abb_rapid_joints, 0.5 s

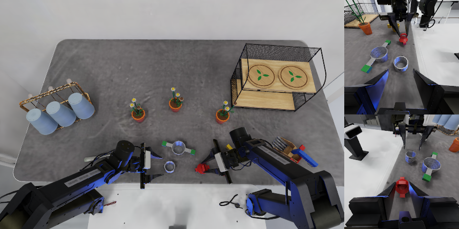R joints 16 79 29 -36 -54 -86, 142 -122 48, -21 79 -58, 97 25 -1, 31. L joints -38 69 15 10 38 35, 143 59 49, 5 -83 -56, -100 -5 -2, 63. Camera -7 2 887, 41 1 -91, 1 -100 -1
T_ROB_R: MoveAbsJ [15.6,78.7,29.4,-35.5,-53.8,-86.4], vmax, fine, tool0;
T_ROB_R: g_MoveTo 30.7;
T_ROB_L: MoveAbsJ [-37.8,69.0,14.6,10.3,38.2,34.6], vmax, fine, tool0;
T_ROB_L: g_MoveTo 63.3;

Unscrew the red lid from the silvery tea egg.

T_ROB_R: MoveAbsJ [15.7,80.3,28.5,-33.2,-54.0,-86.2], vmax, fine, tool0;
T_ROB_R: g_MoveTo 0.0;
T_ROB_L: MoveAbsJ [-37.8,68.9,14.6,10.2,38.3,34.6], vmax, fine, tool0;
T_ROB_L: g_MoveTo 64.2;
